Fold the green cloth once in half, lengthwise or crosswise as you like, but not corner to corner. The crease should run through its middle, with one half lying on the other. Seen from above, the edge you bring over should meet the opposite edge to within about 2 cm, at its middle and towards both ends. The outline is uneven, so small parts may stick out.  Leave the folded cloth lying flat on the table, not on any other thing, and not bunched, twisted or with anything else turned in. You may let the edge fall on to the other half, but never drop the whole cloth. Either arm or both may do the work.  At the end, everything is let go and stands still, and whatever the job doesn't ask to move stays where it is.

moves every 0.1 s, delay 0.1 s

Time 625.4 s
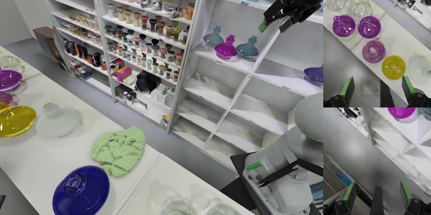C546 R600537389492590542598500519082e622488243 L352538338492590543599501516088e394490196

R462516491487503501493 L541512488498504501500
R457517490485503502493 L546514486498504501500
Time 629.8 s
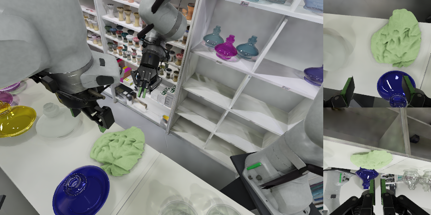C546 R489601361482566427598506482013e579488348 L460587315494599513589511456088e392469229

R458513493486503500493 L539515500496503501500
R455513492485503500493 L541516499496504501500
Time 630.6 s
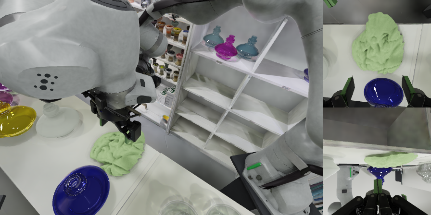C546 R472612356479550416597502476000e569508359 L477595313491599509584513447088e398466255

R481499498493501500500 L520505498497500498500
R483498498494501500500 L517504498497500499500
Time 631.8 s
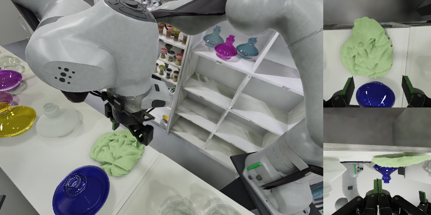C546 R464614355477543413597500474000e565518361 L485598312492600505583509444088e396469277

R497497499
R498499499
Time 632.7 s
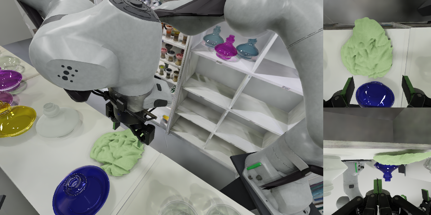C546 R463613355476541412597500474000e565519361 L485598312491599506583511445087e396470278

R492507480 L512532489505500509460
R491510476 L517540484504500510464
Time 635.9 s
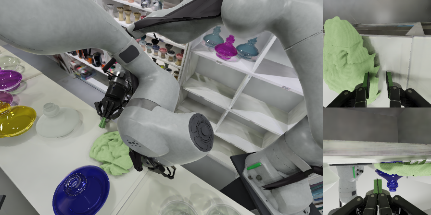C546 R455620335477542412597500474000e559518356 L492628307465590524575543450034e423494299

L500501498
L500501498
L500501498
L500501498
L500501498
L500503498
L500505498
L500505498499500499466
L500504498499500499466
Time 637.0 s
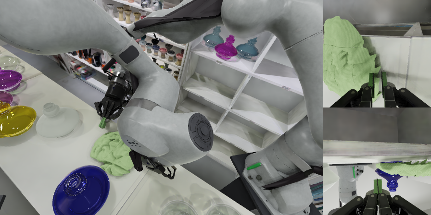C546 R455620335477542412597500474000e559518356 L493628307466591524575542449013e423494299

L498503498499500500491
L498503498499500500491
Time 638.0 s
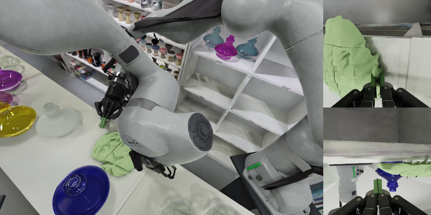C546 R455620335476542412597500474000e559518356 L493628307466591524575542449009e423494299

R494521504 L499490500
R496521502 L499489500
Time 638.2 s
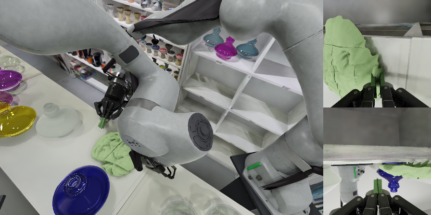C546 R454621335476541412596500473000e558520356 L493628307466591524575542449009e423494299

R498519501 L499489500
R498516502 L499489500
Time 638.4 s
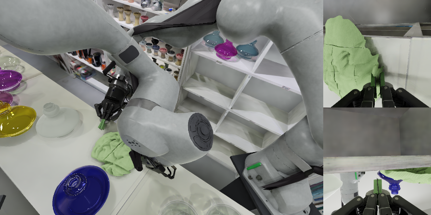C546 R453624335475541412596500473000e558523357 L493628307466591524575542449009e423494299

R499515502 L499489500
R499512502 L499489500
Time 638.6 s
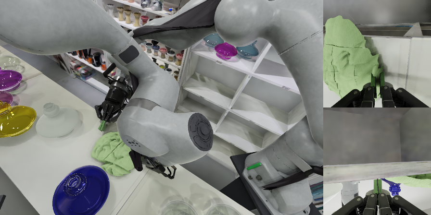C546 R453625335475540412596500473000e557524357 L493628307466591524575542449009e423494299

R500513502 L499489500
R500513502 L498490501
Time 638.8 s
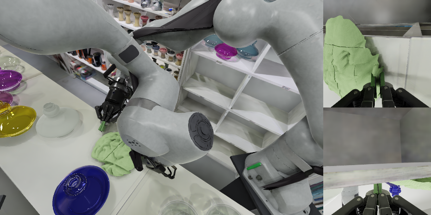C546 R453627335475540412596500473000e557525357 L493628307466591524576541450009e423494299

R500511502 L498491502
R500509502 L497493503
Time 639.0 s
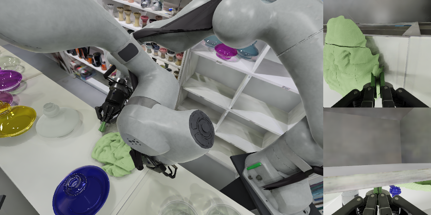C546 R453627335475540412596500472000e557526357 L493627307466591523576541449009e423493299

R500507502 L496495502
R500506502 L496498501
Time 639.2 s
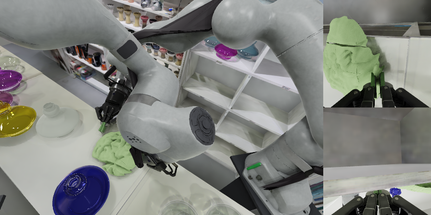C546 R453628335475540412596500472000e557526357 L493626307467591523576540449009e422493299

R501506501 L496499500
R502504501 L497500499
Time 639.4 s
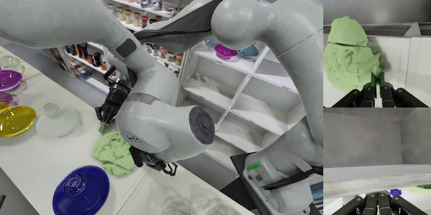C546 R452629336475541412596500473000e556527357 L493626308466591523576541449009e422492298

R502503500
R503503500
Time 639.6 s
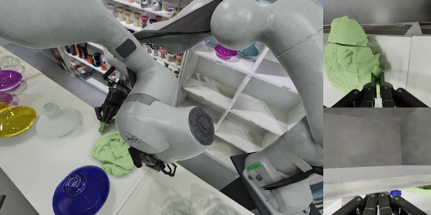C546 R452629336476541412596500473000e556527357 L492626307466591523575541449009e422492298

R503503500
R503503500
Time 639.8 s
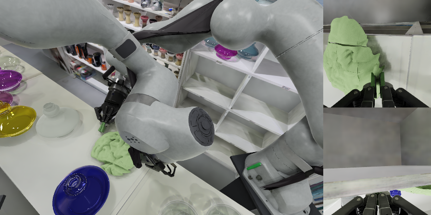C546 R452629336476542412597500474000e556527357 L492626307466591523575541449009e422492298

R503503500
R503503500
R503503500
R503503500
R503503500
R503504500 L500494501496500493491
R503505500 L499488502491500486491
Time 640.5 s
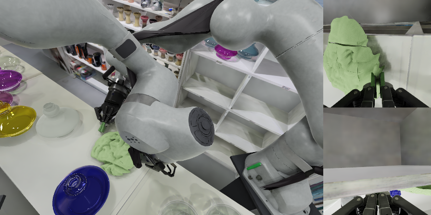C546 R452629336476541412597500474000e556527357 L492626307466591523575541449009e421492298

R503505500 L496482504487500480491
R503505500 L489478508485501478491
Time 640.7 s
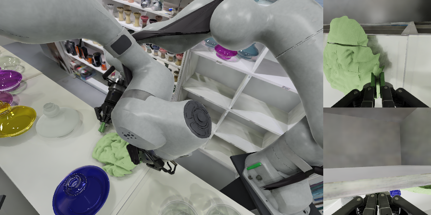C546 R452629336476541412597500474000e556527357 L494624307472594518578533447009e418490299

R503505500 L484474510486501477491
R503505500 L482472509486501476491
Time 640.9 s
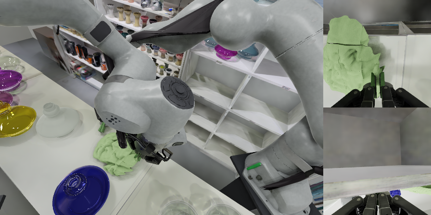C546 R452629336476541412597500474000e556527357 L493621308483598510581520445009e410486300

R503505500 L480472509487500476491
R503505500 L479472510487500476491
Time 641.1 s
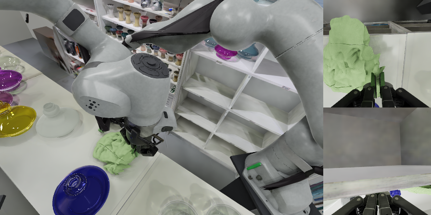C546 R452629336476541412597500474000e556527357 L490617310495600501583505444009e401481299

R503505500 L477473513487500476491
R503505500 L477475516487500476491
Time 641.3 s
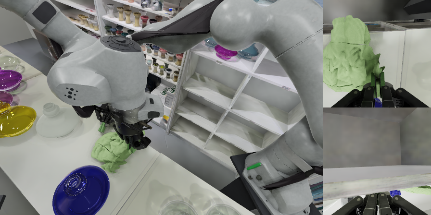C546 R452629336476541412597500474000e556527357 L487613311506600493583491444009e392478298

R503505500 L475477520487500476491e424508514
R503505500 L477478521486499475491e416521522
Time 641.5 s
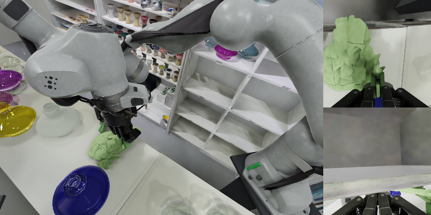C546 R452629336476541412597500474000e556527357 L481610314515598487581480445009e382477298

R503505500 L479482522485499474491
R503505500 L481483522484499472491
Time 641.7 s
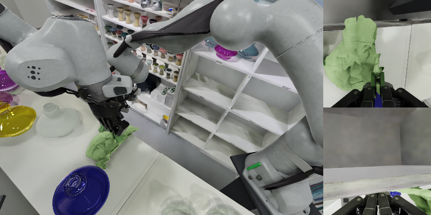C546 R452629336476541412597500474000e556527357 L474609318522596482579472446009e372478299

R503505500 L483486522484499471491
R503505500 L483488522484498471491
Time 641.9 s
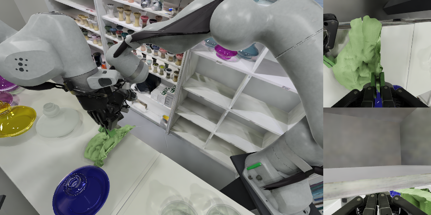C546 R452629336476541412597500474000e556527357 L467609322530592476576461448009e361482301

R503505500 L493489515488499478491
R503505500 L495496515490499482491
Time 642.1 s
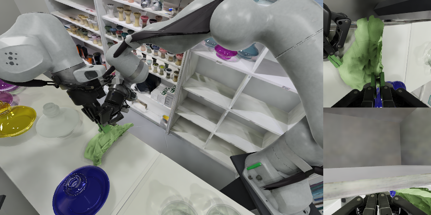C546 R452629336476541412597500474000e556527357 L462609325540587470572450452009e349488304

R503505500 L497501514493499486491
R503505500 L496504517495500489491
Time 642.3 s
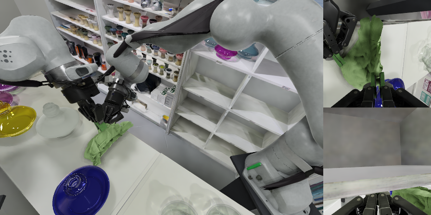C546 R452629336476541412597500474000e556527357 L460609326547582466568442455009e341494305

R503505500 L498502517497500491491
R503505500 L499504516499500493491
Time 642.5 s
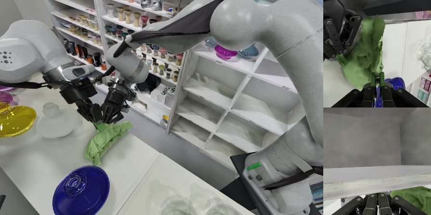C546 R452629336476541412597500474000e556527357 L458611327549579464566439457009e338497306

R503505500 L501506515500499495491e491517508
R503505500 L501508514500499496491
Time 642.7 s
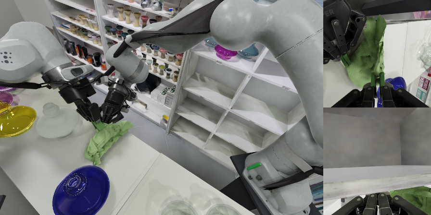C546 R452629336476541412597500474000e556527357 L457611328551578463565437457009e336499306

R503505500 L501508514501499496491
R503505500 L503507514501500496491
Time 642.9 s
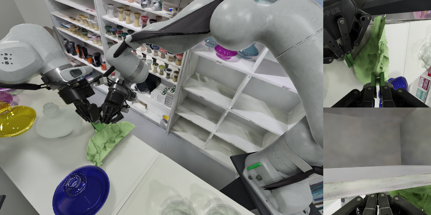C546 R452629336476541412597500474000e556527357 L456613328551578463565437458009e336499306

R503505500 L504507514501500496491
R503505500 L505507514501500496491
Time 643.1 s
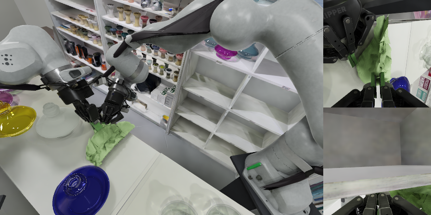C546 R452629336476541412597500474000e556527357 L455614329551578463565437458009e336500307

R503505500 L505508513501500496491
R503505500 L507507513501500496491
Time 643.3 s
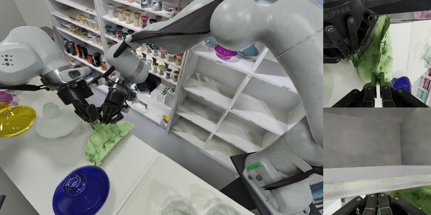C546 R452629336476541412597500474000e556527357 L454615329551577463565437457009e336500307

R503505500 L508505512501499497491
R503505500 L508505512501499497491
